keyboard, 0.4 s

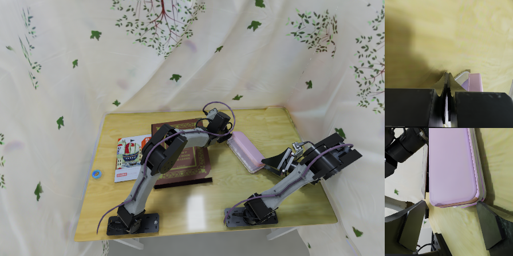R 296 852 388, -75 22 62, 36 93 11, 81. L 155 892 564, 42 66 62, 78 -61 12, 0. Camera 908, -2 83 56, 100 3 0

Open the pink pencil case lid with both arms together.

R> x1 L> d2 r1 s3 i1 q1 j1
